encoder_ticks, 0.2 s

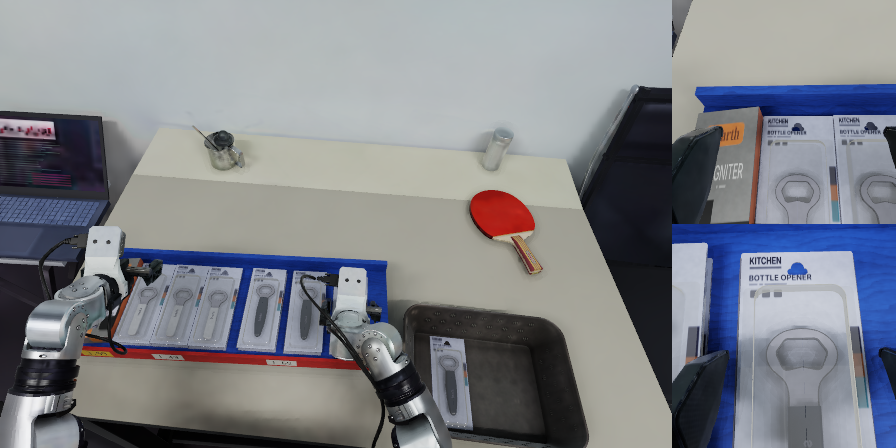R joints -54 -13 22 10 80 55 -69, 389 -50 77, 70 0 -71, 2 -100 1, 74. L joints -42 71 -2 15 -63 59 1, 382 338 169, 81 8 -58, 6 -100 -7, 79. Camera 23 -37 774, 63 4 -78, 9 -100 3
1439,1898,2293,2160,2955,2672,1262,74,1570,2859,2022,2217,1329,2721,2064,79

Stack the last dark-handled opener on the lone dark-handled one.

1409,1898,2260,2144,3016,2712,1194,73,1570,2859,2022,2217,1329,2721,2064,80
